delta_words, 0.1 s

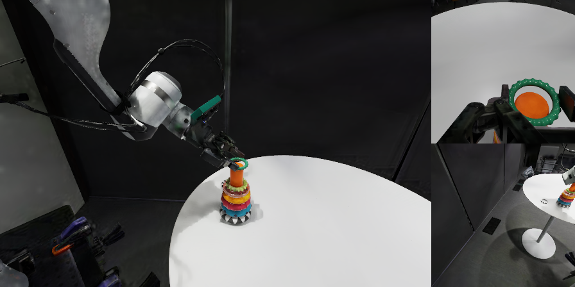R 62 335 511, 81 50 -31, -36 -1 -93, 59. Camera 542, -1 47 88, 100 1 0

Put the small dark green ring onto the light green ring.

R down 29 tipaway 0 close 10
